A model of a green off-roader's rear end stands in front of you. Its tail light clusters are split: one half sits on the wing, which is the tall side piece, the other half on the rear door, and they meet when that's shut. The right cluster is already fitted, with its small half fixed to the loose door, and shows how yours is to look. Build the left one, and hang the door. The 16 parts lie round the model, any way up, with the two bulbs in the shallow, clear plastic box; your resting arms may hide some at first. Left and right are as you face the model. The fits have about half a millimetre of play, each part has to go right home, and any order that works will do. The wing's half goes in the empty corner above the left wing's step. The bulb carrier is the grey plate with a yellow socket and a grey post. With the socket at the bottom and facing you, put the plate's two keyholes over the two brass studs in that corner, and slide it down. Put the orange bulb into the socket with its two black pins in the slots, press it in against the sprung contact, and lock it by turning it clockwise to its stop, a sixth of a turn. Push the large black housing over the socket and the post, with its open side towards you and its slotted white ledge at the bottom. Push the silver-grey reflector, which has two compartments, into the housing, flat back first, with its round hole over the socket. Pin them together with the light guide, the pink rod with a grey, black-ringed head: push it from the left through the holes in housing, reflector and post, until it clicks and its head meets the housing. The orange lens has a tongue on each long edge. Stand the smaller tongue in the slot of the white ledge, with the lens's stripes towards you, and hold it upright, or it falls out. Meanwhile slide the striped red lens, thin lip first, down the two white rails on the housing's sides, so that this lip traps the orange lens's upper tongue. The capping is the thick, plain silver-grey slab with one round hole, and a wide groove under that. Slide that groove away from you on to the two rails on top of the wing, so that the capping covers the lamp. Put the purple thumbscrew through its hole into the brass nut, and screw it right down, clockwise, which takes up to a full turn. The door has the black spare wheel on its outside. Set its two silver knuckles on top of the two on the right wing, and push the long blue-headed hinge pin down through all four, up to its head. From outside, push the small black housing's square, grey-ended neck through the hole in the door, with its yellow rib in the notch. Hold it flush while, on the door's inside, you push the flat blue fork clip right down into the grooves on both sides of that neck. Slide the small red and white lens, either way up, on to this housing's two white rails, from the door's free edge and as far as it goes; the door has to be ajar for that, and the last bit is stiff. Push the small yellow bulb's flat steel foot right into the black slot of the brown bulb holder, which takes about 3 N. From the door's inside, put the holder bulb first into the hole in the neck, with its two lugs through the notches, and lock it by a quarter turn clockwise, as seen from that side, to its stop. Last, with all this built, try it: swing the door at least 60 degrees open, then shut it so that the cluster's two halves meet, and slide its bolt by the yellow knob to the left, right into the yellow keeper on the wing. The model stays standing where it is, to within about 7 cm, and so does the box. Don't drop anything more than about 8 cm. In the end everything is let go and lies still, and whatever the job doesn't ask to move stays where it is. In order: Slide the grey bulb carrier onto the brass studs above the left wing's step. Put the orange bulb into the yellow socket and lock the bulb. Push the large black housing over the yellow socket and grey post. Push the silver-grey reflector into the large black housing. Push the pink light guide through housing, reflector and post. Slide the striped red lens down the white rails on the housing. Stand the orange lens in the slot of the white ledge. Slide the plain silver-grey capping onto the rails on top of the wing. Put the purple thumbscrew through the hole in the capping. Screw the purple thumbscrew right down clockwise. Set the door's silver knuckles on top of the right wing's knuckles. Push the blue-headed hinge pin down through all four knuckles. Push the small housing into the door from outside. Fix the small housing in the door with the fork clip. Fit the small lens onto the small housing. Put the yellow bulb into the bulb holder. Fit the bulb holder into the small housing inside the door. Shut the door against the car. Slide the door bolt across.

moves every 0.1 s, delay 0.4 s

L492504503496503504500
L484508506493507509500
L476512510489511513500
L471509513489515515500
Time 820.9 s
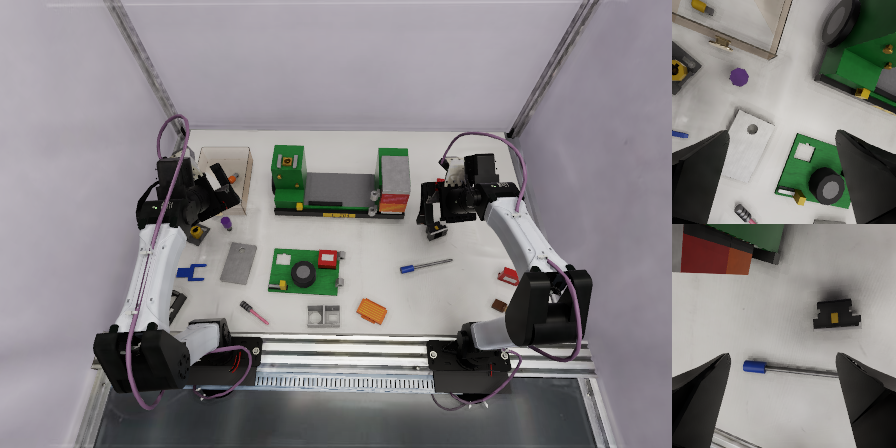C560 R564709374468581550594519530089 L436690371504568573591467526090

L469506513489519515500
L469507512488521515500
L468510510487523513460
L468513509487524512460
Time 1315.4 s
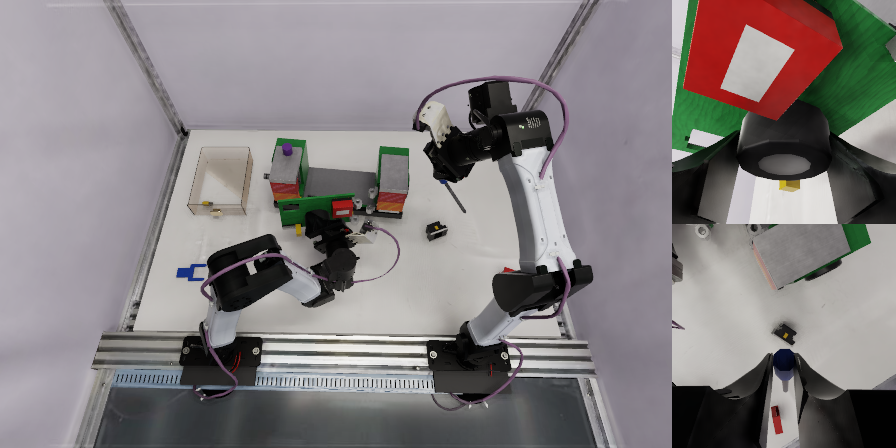C560 R555664377453577544547480586018 L490712373487505599545589502066

R452465523509482528490 L511507520502501497490
R453467520509481528490 L505506513
R464469516509485522490 L501504506
R467470513509485521490 L500501505
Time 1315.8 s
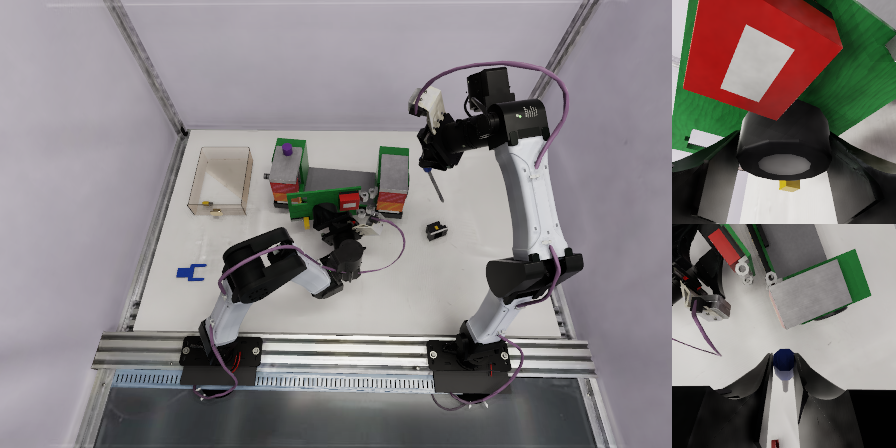C560 R545658382434565538540487591018 L496714381487504599547588503066

R469470511509485520490 L500501504
R472471510509486519490 L499501504
R474475510509486518490 L499501504
R477477508508487517490 L499500503
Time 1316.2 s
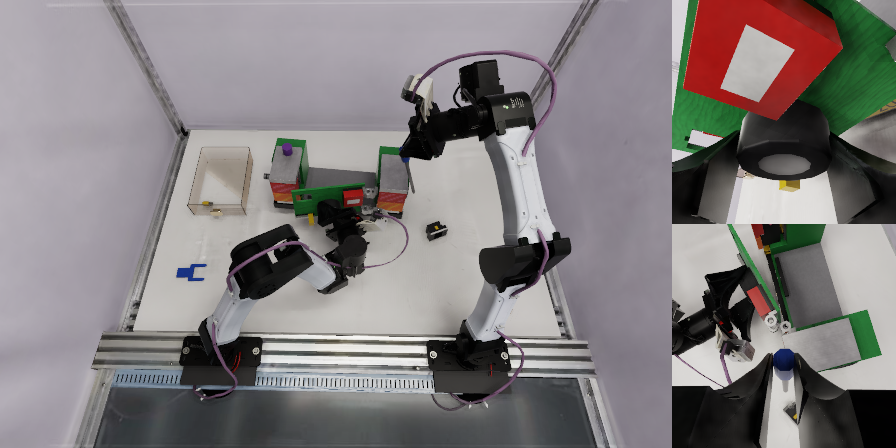C560 R536656386421553530532494595018 L497716383488504599547588502066

R479478506508487516490
R480481505507488515490
R483484505506490513490
R486488504506491511490
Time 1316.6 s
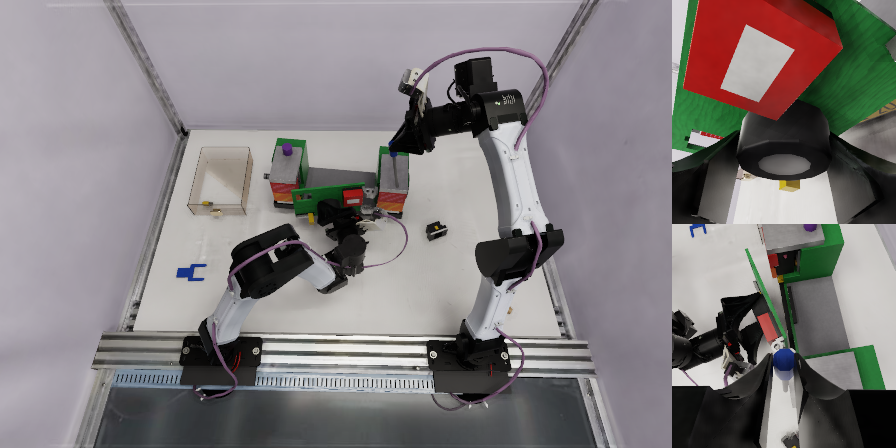C560 R530654388412542522523496597018 L497716384488504599548588502066

R488493504505492509490
R489497503505493509490
R490496503505493508490
R492493502505495507490
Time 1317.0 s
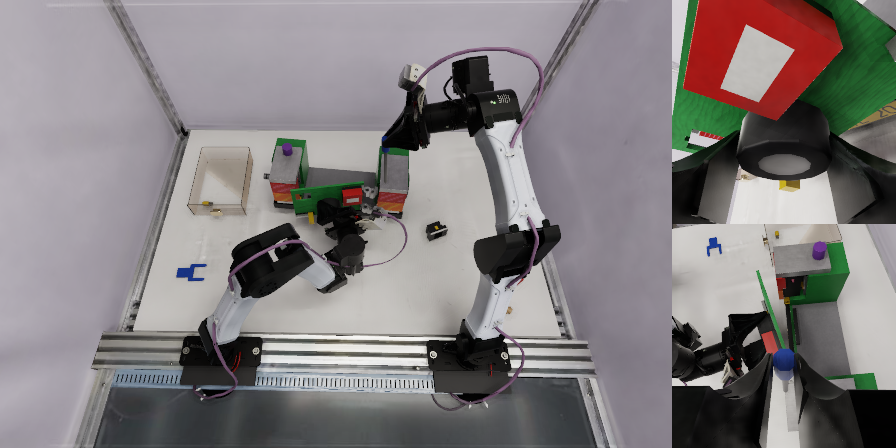C560 R526652389407532516516496599018 L497716384488503599549587503066

R493481499508495506490
R494480499508496506490
R494482498507496506490
R494482498507496505490
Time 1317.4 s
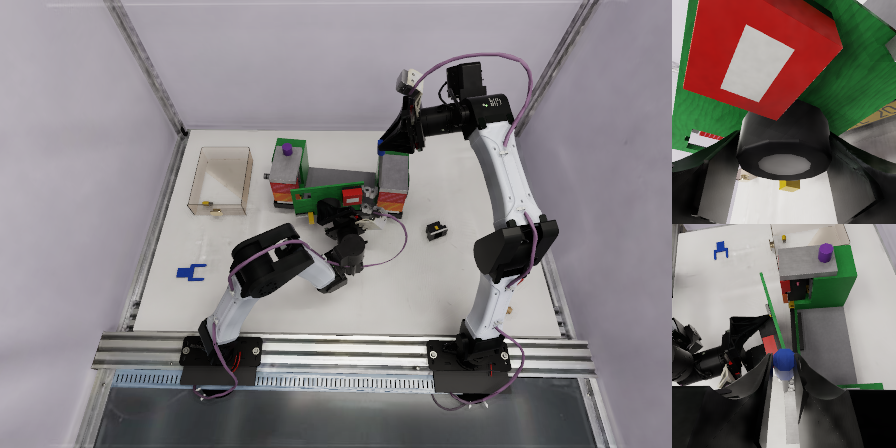C560 R524656390405530513513499599018 L497716384488503599549587503066

R495484497506496505490
R497487496504498503490
R499490497503499502490
R500492497
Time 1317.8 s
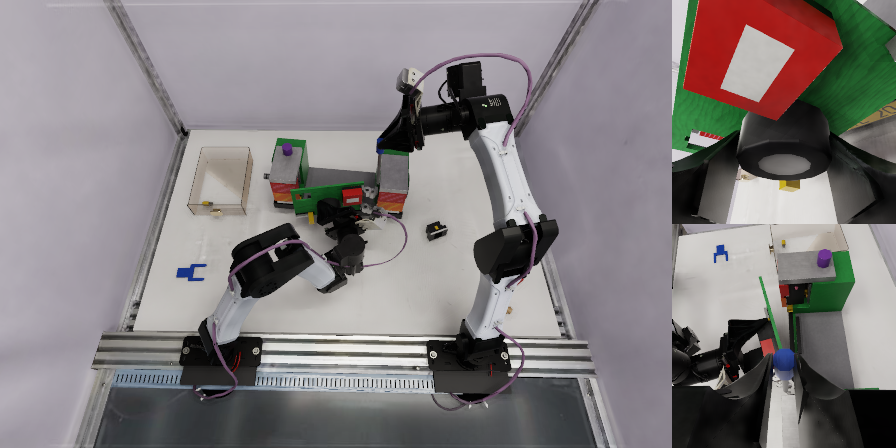C560 R524655391405528512512496599018 L497716384488503599549587503066

R501494497
R501497498
R501499499
hold
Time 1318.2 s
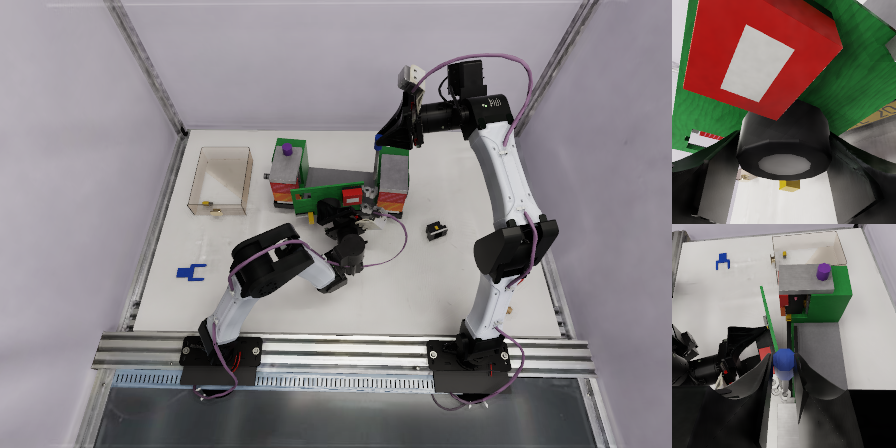C560 R523652391403524511509493599018 L497716384488503599549587503066

hold
hold
L502502503
L504503505
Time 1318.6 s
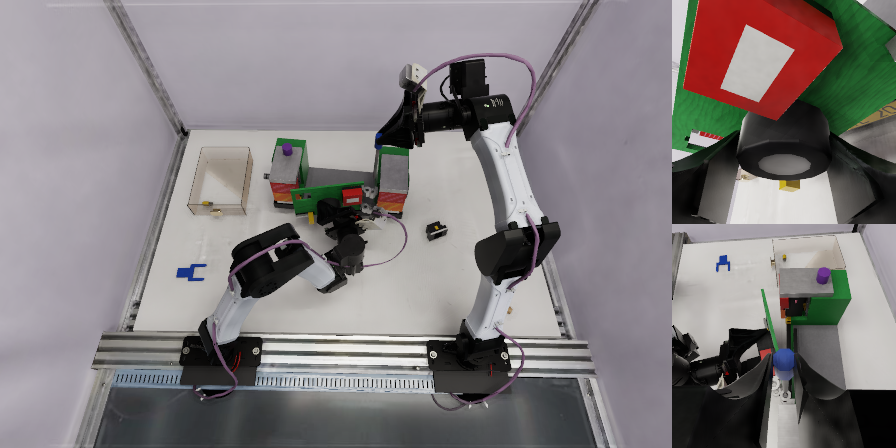C560 R523651390403523511509492599018 L497716384488503599549587503066

L506504507
L507505509
L505504508
L504503508
L504502507
L505502507
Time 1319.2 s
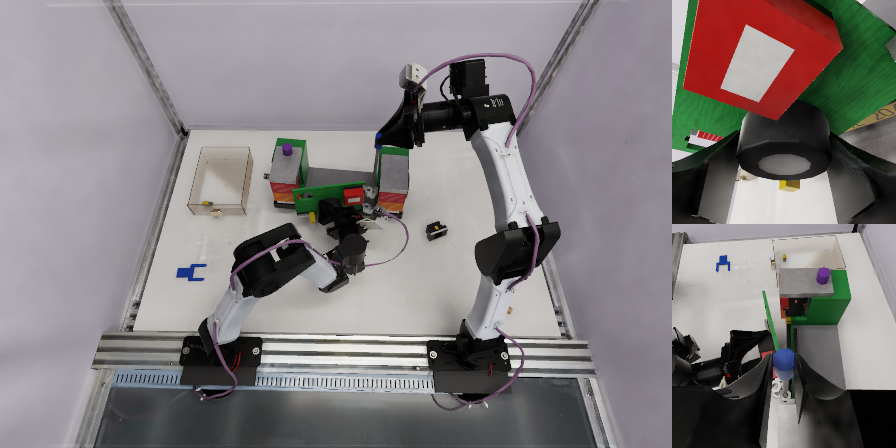C560 R523651390403523511509492599018 L498717385488503599549587503066

L506502507
L504502506
L502501505
L500501504
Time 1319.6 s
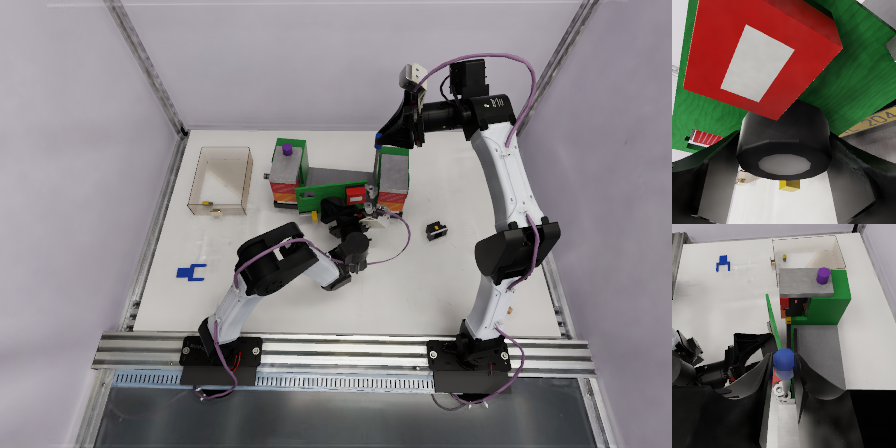C560 R523651390403523511509492599018 L499718387488503599549587503066

L500501503
L500500503
hold
hold
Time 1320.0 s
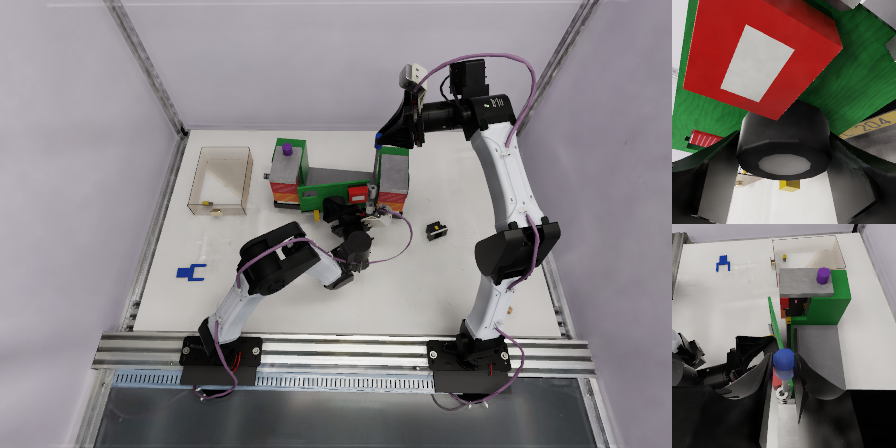C560 R523651390403523511509492599018 L501718388488503599549587503066

hold
hold
hold
L500501500
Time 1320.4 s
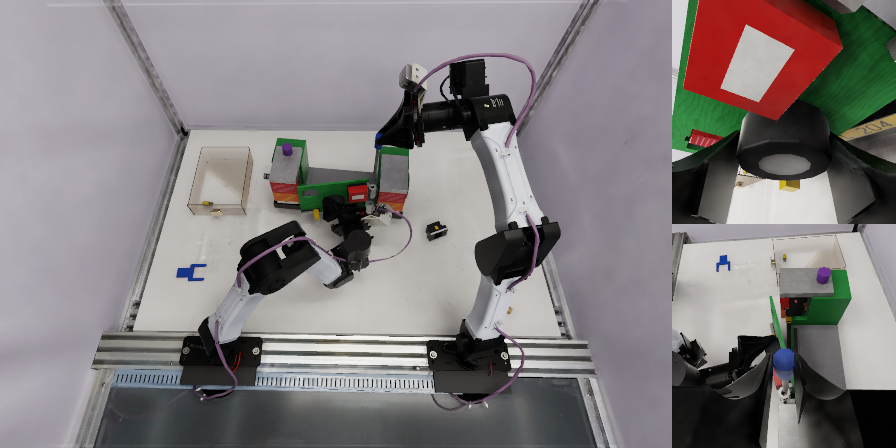C560 R523651390403523511510493599018 L501718388488503599549587503066

L500502501
L501503501
L501503502
L501502501
L500502501
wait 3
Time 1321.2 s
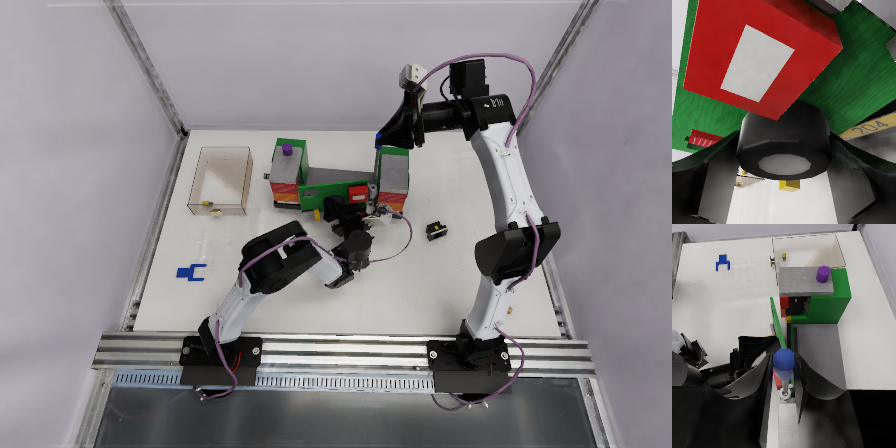C560 R523651390404524511510493599018 L501719389488504599548588503066

hold
R500504500
R501507500
R501510500
R501511500501499501490
R501506500503499501490
R501503500505499502490
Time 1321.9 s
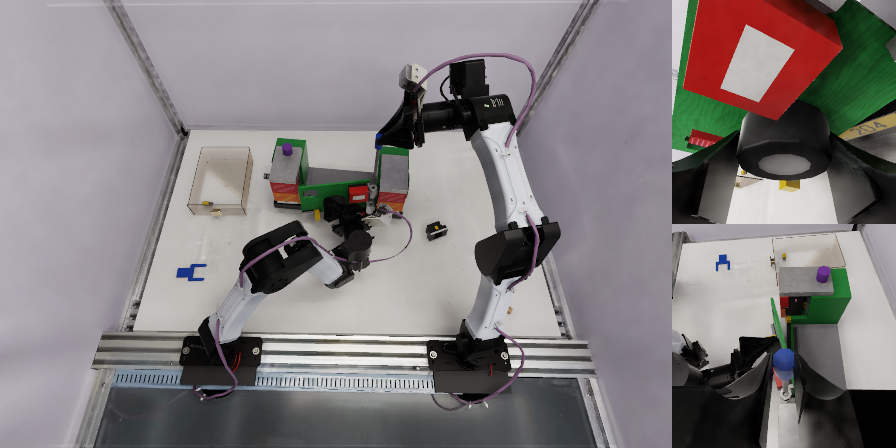C560 R523652390404524511510493599018 L501720389488503599549587503066

R501499500505498502490
R501497500505499502490
R501494500505499502490
R501494500505499502490
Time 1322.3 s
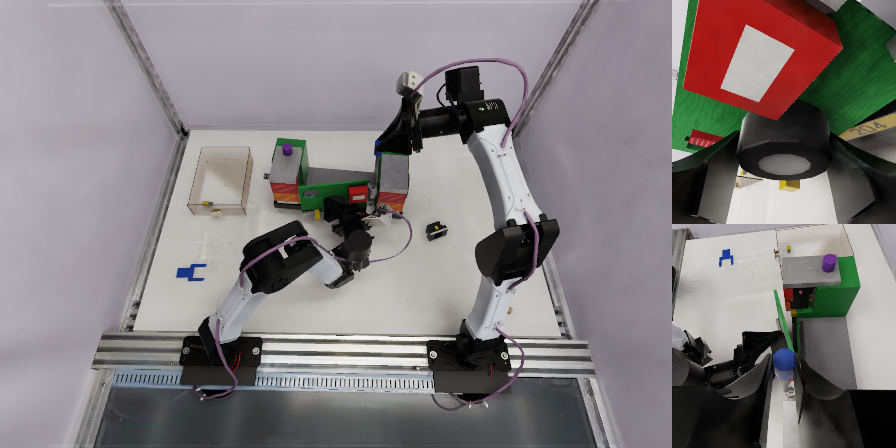C560 R523657390404525510510498599018 L501720389488503599549587503066

R501494499505499502490
R501495499504498502490
R501495499504499502490
R501495499503499501490
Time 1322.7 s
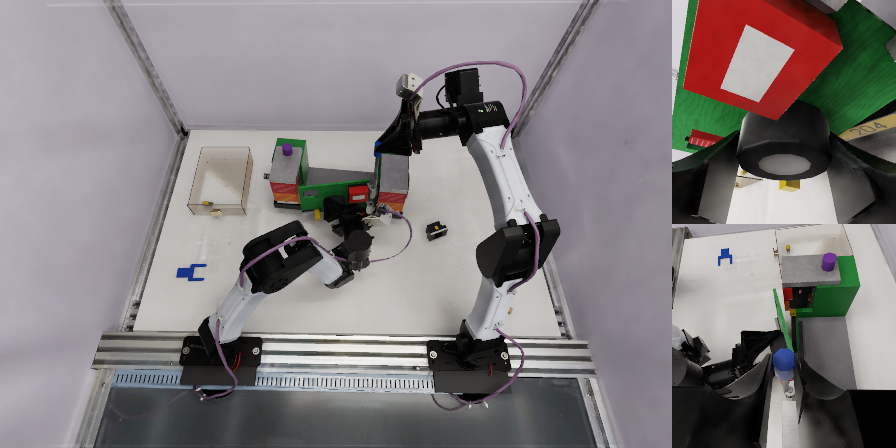C560 R523657390404525510510497599018 L501720389488503599549587503066

R501496499502499501490
R500497499
R500498499
hold
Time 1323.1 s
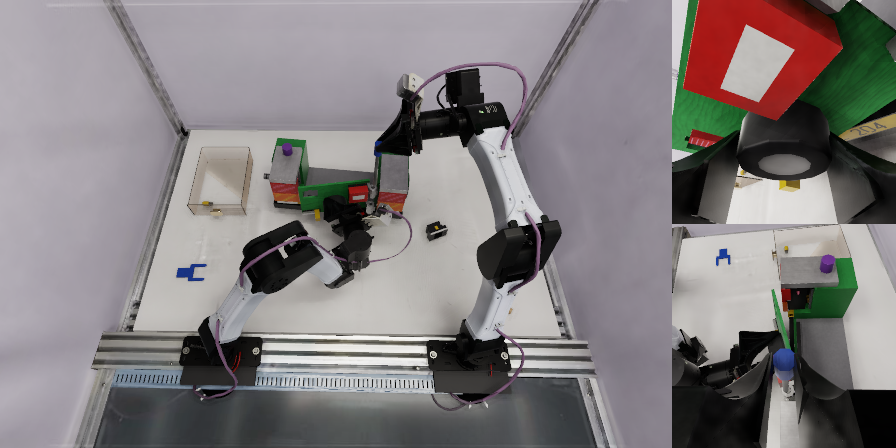C560 R523657390404524511510495599018 L501720389488503599549587503066

hold
hold
hold
R500502500
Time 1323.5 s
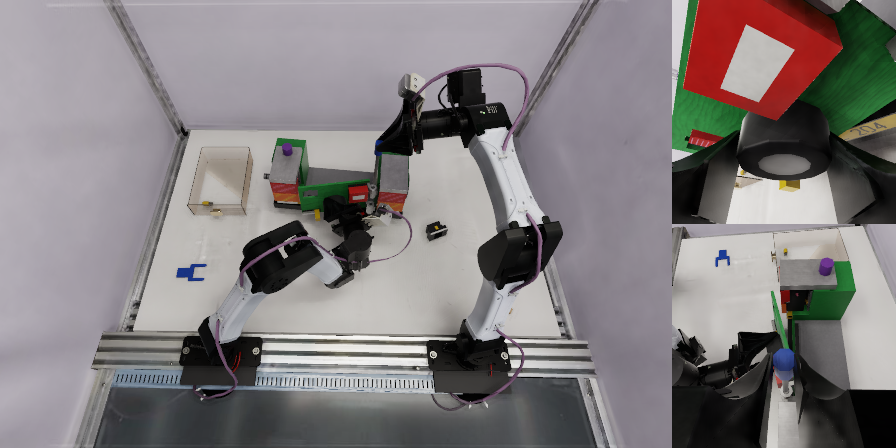C560 R523656390403523510509493599018 L501720389488503599549587503066

R500505501
R500508501
R500511501500499500490
R500510501
R500508500
R500506501
R499506500
R500506500
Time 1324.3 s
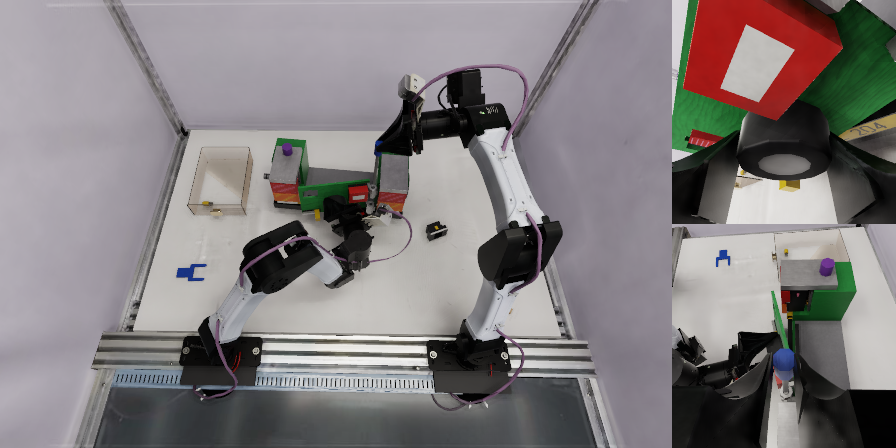C560 R523657390403523510509493599018 L501720389488503599549587503066

R500506500
R500505500
R500502500
hold
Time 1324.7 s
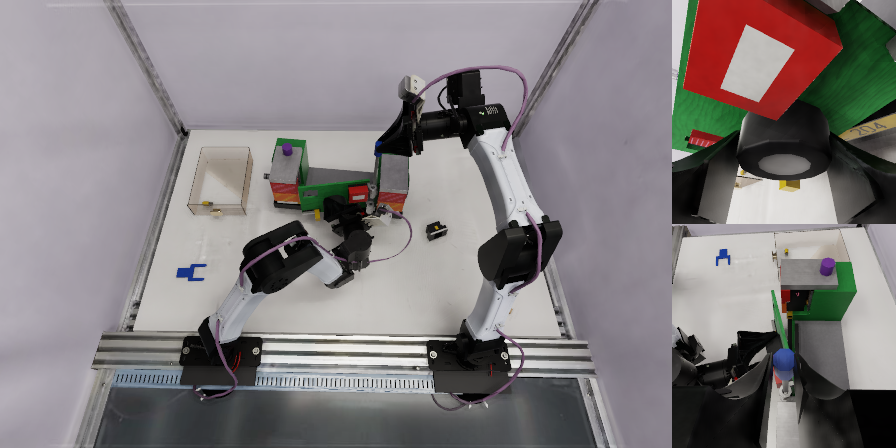C560 R523657390403523510508492599018 L501720389488503599549587503066

hold
hold
hold
hold
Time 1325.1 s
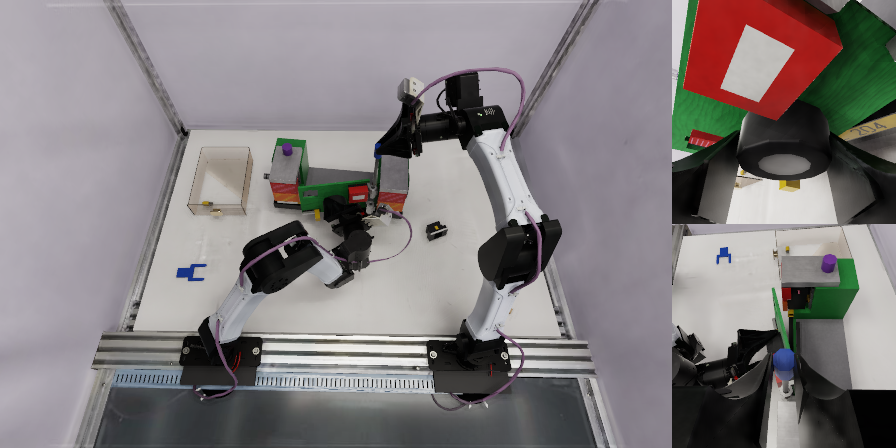C560 R523659390403523509508493599018 L501720389488503599549587503066

hold
hold
hold
R500503500
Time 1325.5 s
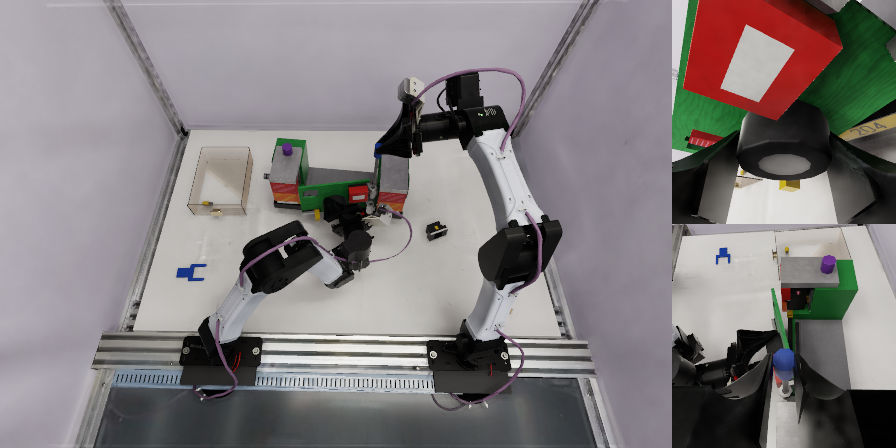C560 R523659390403523509508493599018 L501720389488503599549587503066

R500504500
R500505500
R499504501
R499503501
R499503501
R499503500
R499503500
